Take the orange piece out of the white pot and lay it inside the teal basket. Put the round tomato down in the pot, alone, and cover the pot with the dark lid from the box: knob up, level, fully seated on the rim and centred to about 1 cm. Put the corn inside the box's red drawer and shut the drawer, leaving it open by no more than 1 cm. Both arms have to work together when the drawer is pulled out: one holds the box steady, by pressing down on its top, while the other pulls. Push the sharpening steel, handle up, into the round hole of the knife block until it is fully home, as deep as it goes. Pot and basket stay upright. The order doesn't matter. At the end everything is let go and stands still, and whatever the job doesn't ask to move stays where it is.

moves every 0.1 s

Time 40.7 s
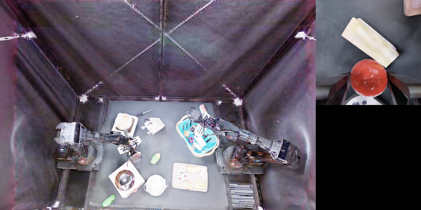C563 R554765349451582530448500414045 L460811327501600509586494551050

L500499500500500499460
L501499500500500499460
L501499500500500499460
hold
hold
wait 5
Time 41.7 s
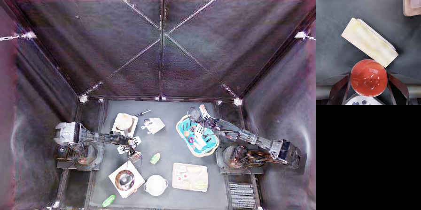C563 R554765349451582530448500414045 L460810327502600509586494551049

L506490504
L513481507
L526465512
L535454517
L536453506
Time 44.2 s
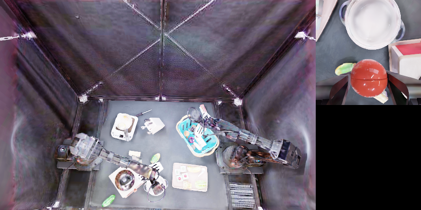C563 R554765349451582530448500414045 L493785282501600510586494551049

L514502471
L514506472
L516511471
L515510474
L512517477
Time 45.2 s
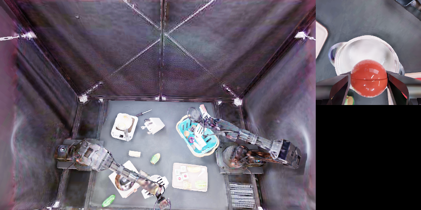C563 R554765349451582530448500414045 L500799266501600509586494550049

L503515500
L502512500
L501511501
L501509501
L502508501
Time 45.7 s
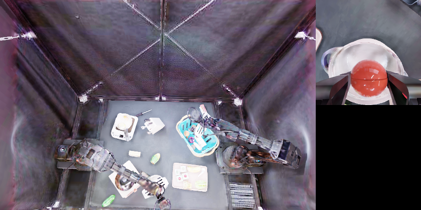C563 R554765349451582530448500414045 L501805266502600509586494550049

L502507502
L502508502
L502505502
L502502501
L502500501
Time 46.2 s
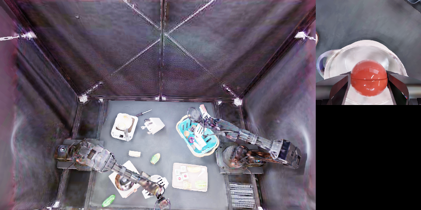C563 R554765349451582530448500414045 L501807266501600509586494550049

L502500501
L502499502
L502499502
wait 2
L501499500500500500514
L500499500500500500510
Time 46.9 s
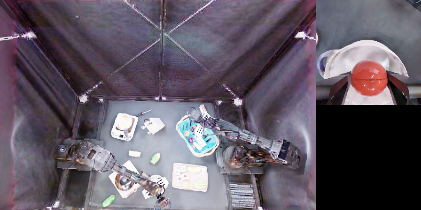C563 R554765349451582530448500414045 L501807266502600509586494550054

L501499500500500500508
hold
hold
hold
L501488499
L500475498
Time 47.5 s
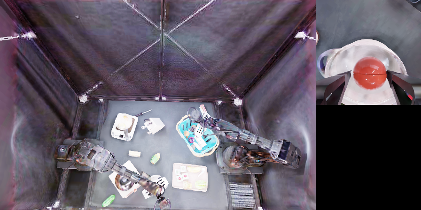C563 R554765349451582530448500414045 L500806266500600510586495551058

L499454497
L499436495
L491430496497498497488
L481433496495496496488
L467440496494494495493
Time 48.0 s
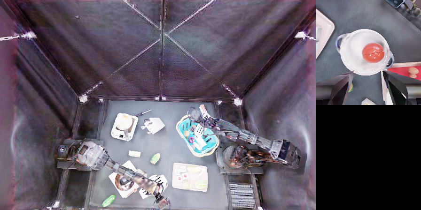C563 R554765349451582530448500414045 L496784267501600508583495555047

L454449498493492496500
L451463498493492497500
L454475499494493497500
L459484500494493497500
L459493500495493498500
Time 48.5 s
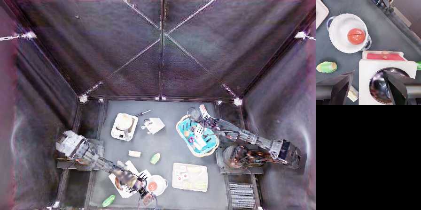C563 R554765349451582530448500414045 L478770267506600499575496566047

L462499500495494498500
L467503500496495498500
L472503500496496498500
L478504499497497499500
L482504499498498500500
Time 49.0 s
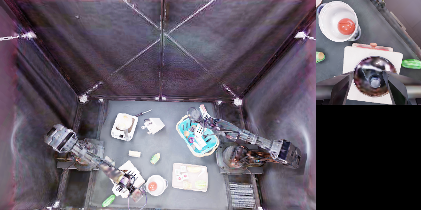C563 R554765349451582530448500414045 L466770267510599493569498572047

L484505499499498500500
L486505499
L488504499499499500500
L489504499498499500500
L489504499
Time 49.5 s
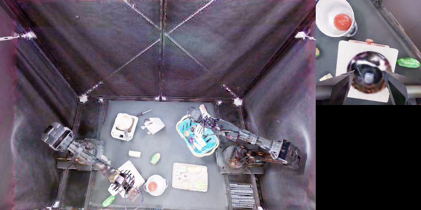C563 R554765349451582530448500414045 L462771268511599492567499574047

L489504499499499500500
L492504499
L494503499
L496504499
L497504499
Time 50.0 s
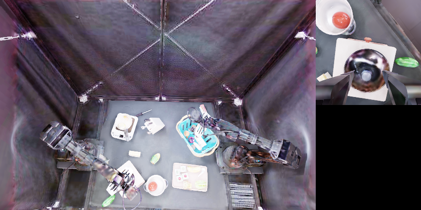C563 R554765349451582530448500414045 L460771268511599491566499575047

L497504499
L497503499
L498502499
L498502499
hold
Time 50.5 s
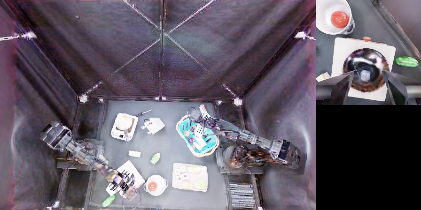C563 R554765349451582530448500414045 L460772267511599491567500574047

hold
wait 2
L496504509
L492508515
L491508518
L496511512
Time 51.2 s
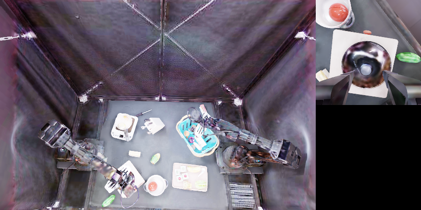C563 R554765349451582530448500414045 L457774271510599491567500574047

L499512507
L501512503
L502511502
L502509502
L502510502
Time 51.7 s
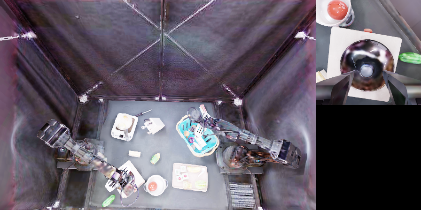C563 R554765349451582530448500414045 L456778272511599491567499574047

L502511502
L502511502
L501508502
L501506503
L501504502
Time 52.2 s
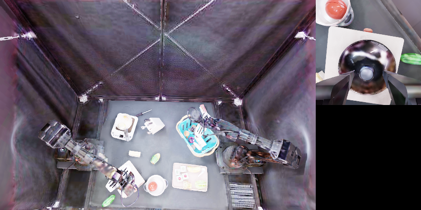C563 R554765349451582530448500414045 L456781271511599491567500574047

L501503502
L501503502
L501503502
L501503502
L501501502
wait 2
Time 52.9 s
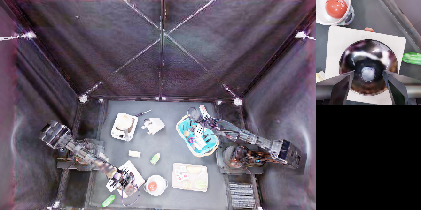C563 R554765349451582530448500414045 L457781272511599491567500574047

hold
hold
L500500500500500500460
L500500500500500500460
L500500500500500500467
L500500500500500500473
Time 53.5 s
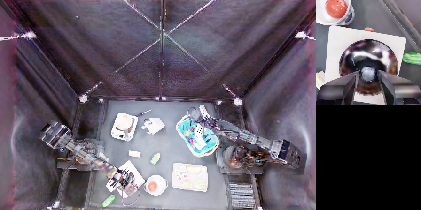C563 R554765349451582530448500414045 L457781272511599491567500574028

L500500500500500500473
L500500500500500500473
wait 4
L500491500
L500481500
L508470498
L516462496499499498490
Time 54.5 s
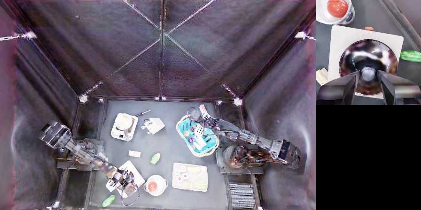C563 R554765349451582530448500414045 L457776272509599492567500574028

L528470495499497498490
L537483494499496498490
L541490494499496498490
L542492493499496499490
L543492493499496499490
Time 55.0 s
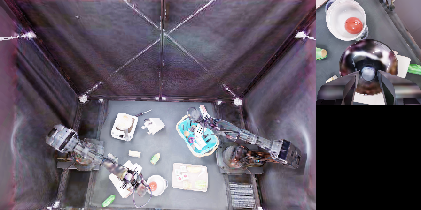C563 R554765349451582530448500414045 L472771270510599492562500578028

L542492492499497498490
L543492493499496498490
L543492492499496498490
L538493493500497498490
L537497493500497498490
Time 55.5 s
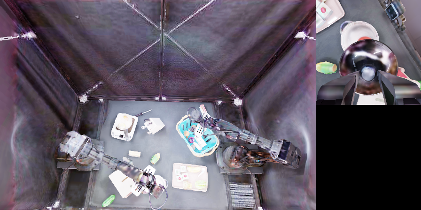C563 R554765349451582530448500414045 L490772268510599493558500581028

L538501493499496498490
L533510495499496498490
L528514496499496498490
L518521496499497497490
L511523497499499497490
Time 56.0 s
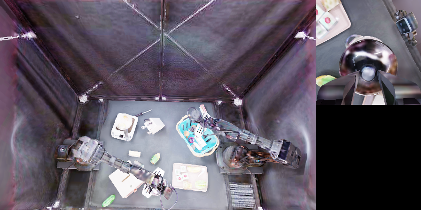C563 R554765349451582530448500414045 L501781266510599493555500583028

L505516498
L502514499
L501514500
L501513500
L500510500
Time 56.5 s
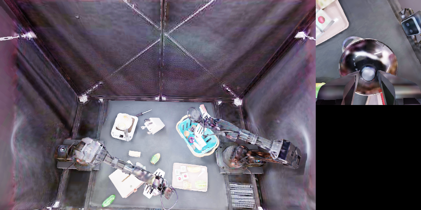C563 R554765349451582530448500414045 L501790266511599493555500584028

L501506500
L501502499
L500502499
L501501499
L501502499
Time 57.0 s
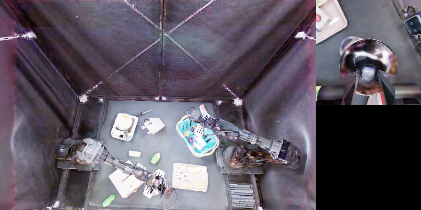C563 R554765349451582530448500414045 L501794266511599493555500584028

L500503499
L500501500
hold
hold
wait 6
L499499499500500499518
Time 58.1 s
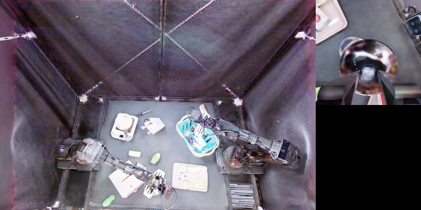C563 R554765349451582530448500414045 L502794266511599493555500584029

L499499499500500499518
L499500499500500500514
L500497499
L500497499
L500497499
L501497498
L501487499
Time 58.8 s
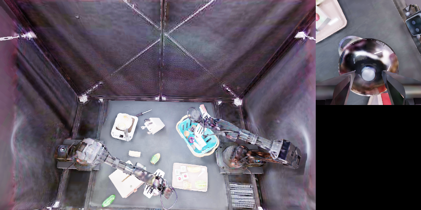C563 R554765349451582530448500414045 L501795266511599493555500584044

L501477499
L502463499
L503450497499500497500
L500458493503499495460
L496470489508498494460
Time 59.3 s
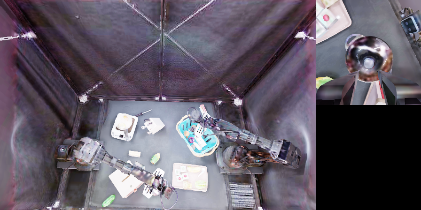C563 R554765349451582530448500414045 L500784266510599497553497585020

L491490480513499493470
L488502475517500491490
L485511473519500491500
L484519475521500493500
L483524478522499494500
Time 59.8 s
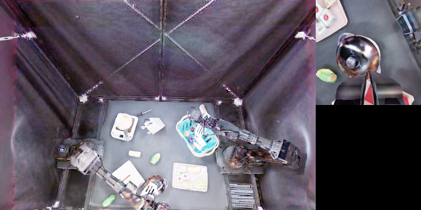C563 R554765349451582530448500414045 L494788256520595524549469582000

L484523479522499493500
L487520479520499492500
L488519479520499492500
L492519485516499493500
L496519491513499494500
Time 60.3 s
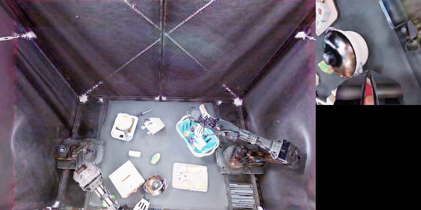C563 R554765349451582530448500414045 L487799248527582550544443570000

L502518501508499496500
L507518508505499497500
L509516512502499498500
L510515515
L507510514
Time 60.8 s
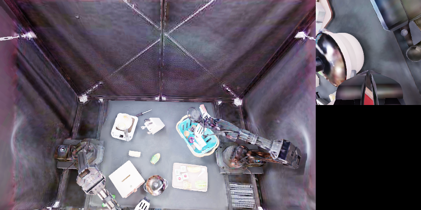C563 R554765349451582530448500414045 L489806250529579554543439567000

L507507513
L506505512
L504504510
L505501510
L506500510
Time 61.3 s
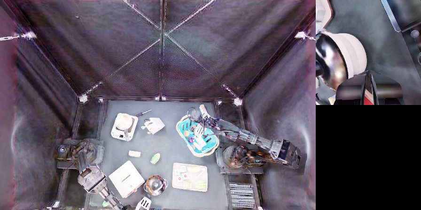C563 R554765349451582530448500414045 L491808253529579554542439567000

L505499509
L505499510
L506499510
L505499509
L505498508
